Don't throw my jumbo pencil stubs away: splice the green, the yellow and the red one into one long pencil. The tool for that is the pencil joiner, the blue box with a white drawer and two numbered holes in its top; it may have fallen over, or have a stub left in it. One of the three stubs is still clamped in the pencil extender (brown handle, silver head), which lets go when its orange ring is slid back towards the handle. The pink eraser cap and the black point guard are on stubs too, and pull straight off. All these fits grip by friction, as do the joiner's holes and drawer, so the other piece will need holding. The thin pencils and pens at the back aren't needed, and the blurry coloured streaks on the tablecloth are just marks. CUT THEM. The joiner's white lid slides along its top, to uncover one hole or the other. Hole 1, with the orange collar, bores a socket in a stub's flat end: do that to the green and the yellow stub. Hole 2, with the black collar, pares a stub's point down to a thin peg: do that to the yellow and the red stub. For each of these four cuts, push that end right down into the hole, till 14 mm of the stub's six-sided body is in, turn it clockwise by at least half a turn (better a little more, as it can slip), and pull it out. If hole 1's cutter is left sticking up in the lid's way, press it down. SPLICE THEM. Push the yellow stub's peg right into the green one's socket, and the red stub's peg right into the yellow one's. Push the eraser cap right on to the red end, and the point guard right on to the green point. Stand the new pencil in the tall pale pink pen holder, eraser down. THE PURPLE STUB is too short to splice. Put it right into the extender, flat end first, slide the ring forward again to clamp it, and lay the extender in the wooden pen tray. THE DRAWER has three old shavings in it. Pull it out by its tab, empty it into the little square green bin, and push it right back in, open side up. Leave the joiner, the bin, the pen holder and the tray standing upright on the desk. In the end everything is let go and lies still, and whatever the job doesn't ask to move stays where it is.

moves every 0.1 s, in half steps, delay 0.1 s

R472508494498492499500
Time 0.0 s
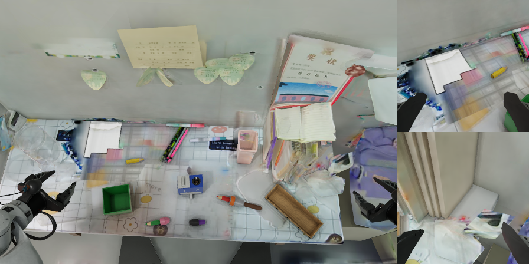C566 R624758321463557573588497547082e596729213 L396760327534559574590502457083e419749220

R443518491498486499500
R432524488497482500500
R432522485496482499500e502484474
R431518487497482498500e507478470
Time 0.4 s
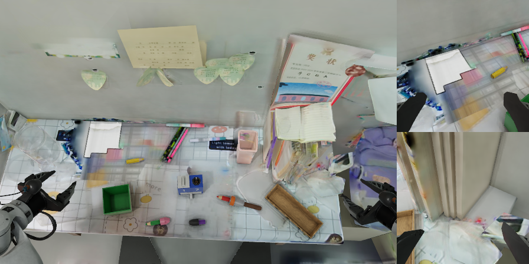C566 R613761319457558569584498555082e595730211 L396760327534559574590502457083e419749220

R431522482495480496500
R430522484498480499500
R427520484497480500500
R441518487497484500500e507484487
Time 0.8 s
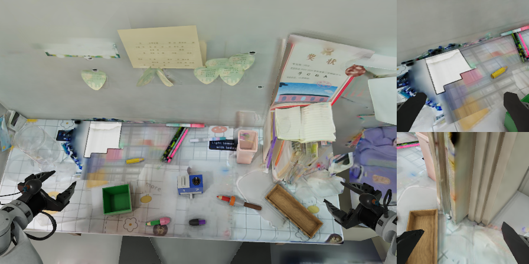C566 R600764317449559562576497565082e595727207 L396760327534559574590502457083e419749220

R442516488498484499500e511478488
R436520483497480498500
R442518485497482500500
R442516488499484502500
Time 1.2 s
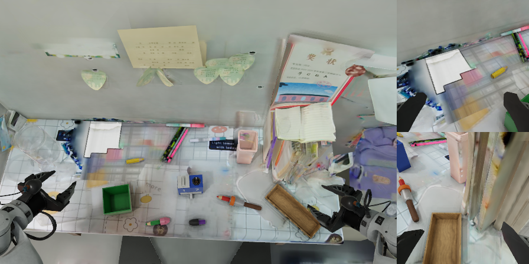C566 R587768314442560555567498574082e596725205 L396760327534559574590502457083e419749220

R435518488500482500500
R442514488500484500500e511486498
R442514488499484502500e514482501
R435520485497480500500
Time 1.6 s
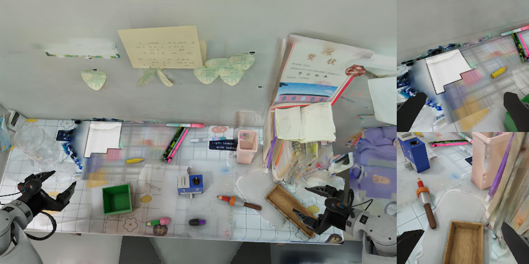C566 R576770312436560548559499581082e597724205 L396760327534559574590502457083e419749220

R441518487497484500500
R444514489500484500500
R439514488500482500500
R439514488500482500500
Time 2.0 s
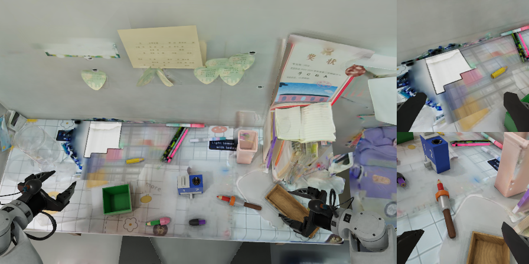C566 R564774309430560539549500587082e598724206 L396760327534559574590502457083e419749220

R459508492502488501500
R467508494502490501500
R469508495500492500500
R469506495500492500500
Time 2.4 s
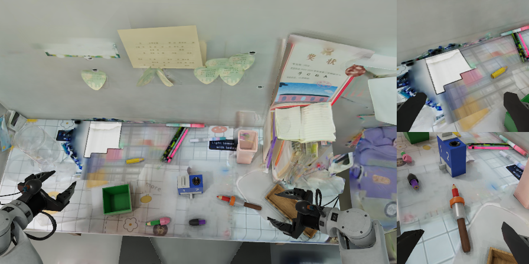C566 R555776308427559533541500591082e598724208 L396760327534559574590502457083e419749220

R476504495500492500500
R481504496500494500500
R485504497500496500500
R487504498500496500500e507494507
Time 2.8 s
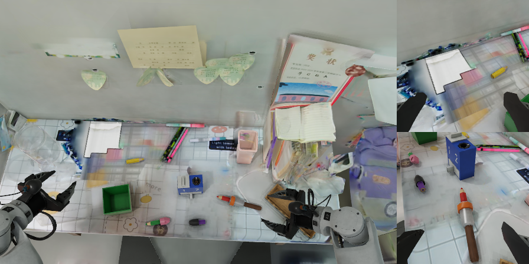C566 R551777307425559530537500593082e598725209 L396760327534559574590502457083e419749220

R487502498500496500500e507494507
R487502498500494500500
R487502498
R494502498
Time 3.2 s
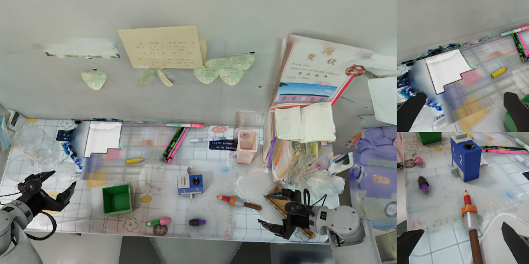C566 R548778307424559528535500594082e599724210 L396760327534559574590502457083e419749220

hold
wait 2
L506498505502502501500e496500502
L524490518503512502500e487496508
L551482535506524505500e473492517
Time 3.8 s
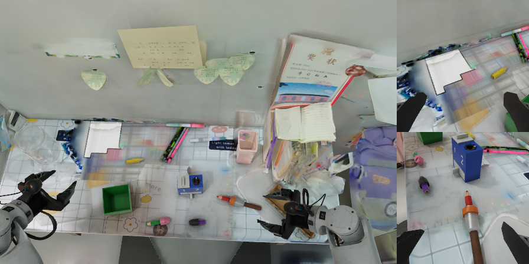C566 R548778306424559528534500594082e599724210 L397760328534559573590502456083e418749220

L575474549511534505500e460486525
L597474553513544507500e449480532
L612476546511550508500e441474537
L622482536509552509500e436466540
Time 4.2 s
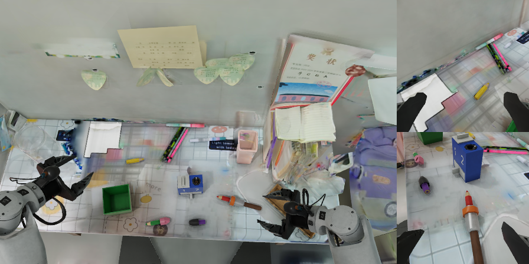C566 R548778306424559528534500594082e599724210 L414755336551555566575510435083e410746225

L625494519506554509500e432458542
L620508501503554510500e432452542
L608520484500552507500e434444541
L588532470495548506500e436438538
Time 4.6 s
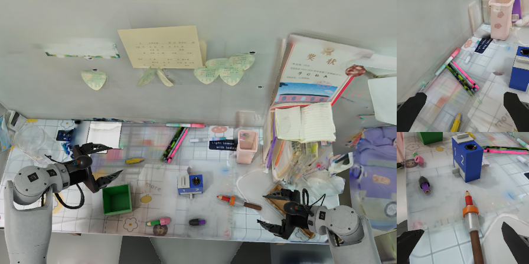C566 R548778306424559528534500594082e599724210 L440754339570555545545516412083e397738233

L565544458490540507500e441436534
L545550451488534506500e447434529
L525550449486526505500e454434523
L504550451484518505500e462438519
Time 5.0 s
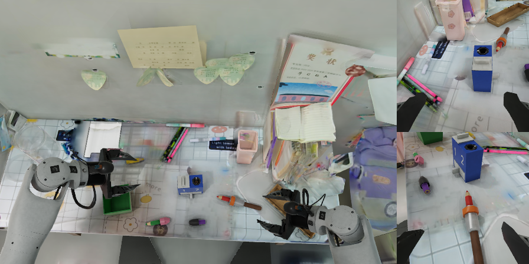C566 R548778306424559528534500594082e599724210 L454763330578559521518511402083e386725239

L493544455485514507500e469444515
L485536462486508505500e476454510
L484526474490504503500e483464507
L488516486496502502500e489478505
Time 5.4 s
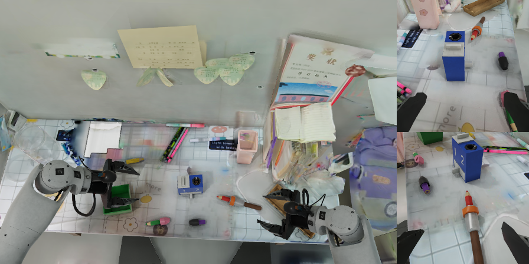C566 R548778306424559528534500594082e599724210 L453771321578562508510501400083e380716241

L494506495e496490502
hold
hold
hold
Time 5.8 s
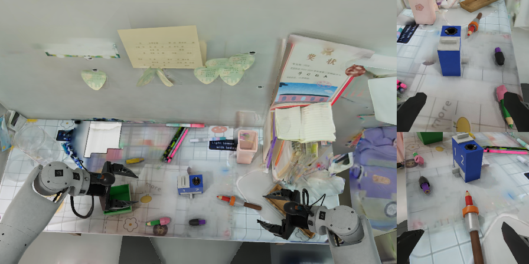C566 R548778306424559528534500594082e599724211 L452772320578563507509501400083e379713241

hold
R474502516500494493484
R447506529499488484484
R438500534500484483491
R440500535500484483500
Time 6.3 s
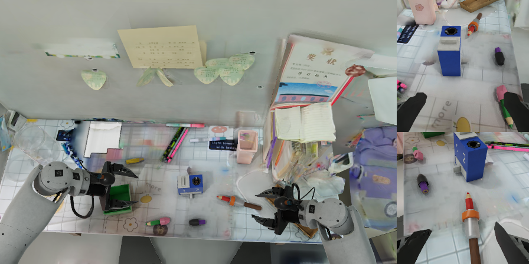C566 R541780310427565523529499596067e600725217 L452772320578563507509501400083e379713241

R439502537498484482500
R441500534500484483500
R437498536501484486500
R434500536499484484500
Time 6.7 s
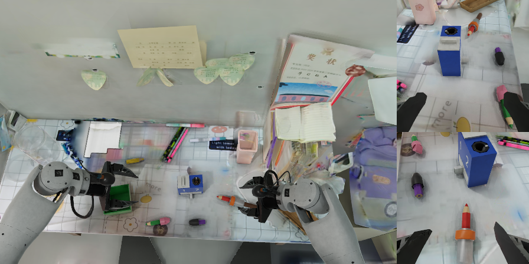C566 R530781316435574515518497598067e599728232 L452772320578563507509501400083e379713241

R441500534499486484500
R443498535498484486500
R440500535496484485500
R441500537498486486500
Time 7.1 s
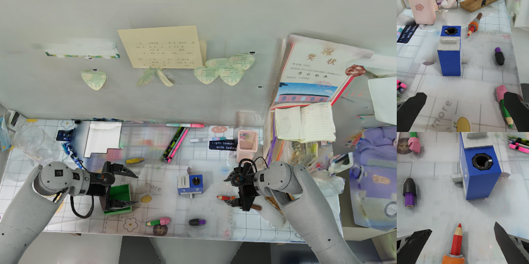C566 R519782322443582506507497600067e593732247 L452772320578563507509501400083e379713241

R464498523500492493500e489486556
R473498517499494494500e495478548
R478504516498492489500
R470500518499492492500
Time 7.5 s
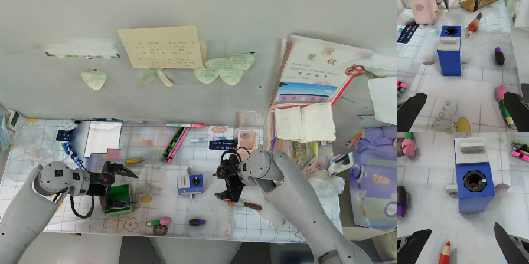C566 R511783326449586502500498600067e589731259 L452772320578563507509501400083e379713241

R475498514499494494500
R481500513498496496500e493482534
R483500510498496496500e498478530
R490500510
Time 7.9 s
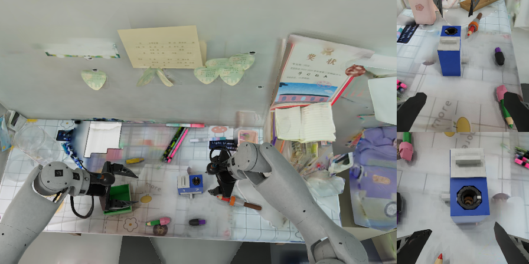C566 R506783329452588498495499600067e586729267 L452772320578563507509501400083e379713241

R489498509500498497500
R487500508500496497500
R487500508e495482524
R491498506498498499500e502478521
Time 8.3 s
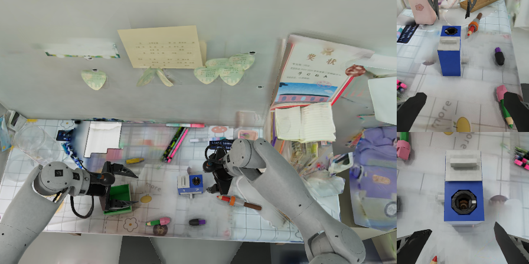C566 R504783330454589497493500600067e584727270 L452772320578563507509501400083e379713241

R502500504
R503500502
hold
hold
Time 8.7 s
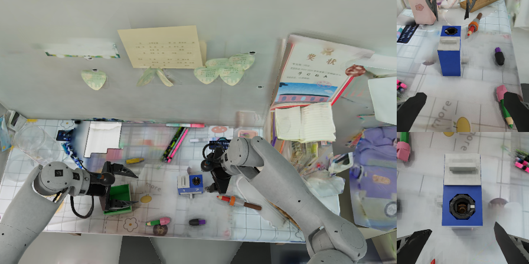C566 R503783331455589496492500600067e585724273 L452772320578563507509501400083e379713241

hold
Re513474512
Re524448522
R506500505e524436528
R505500504e519434528
R508500503e514432528
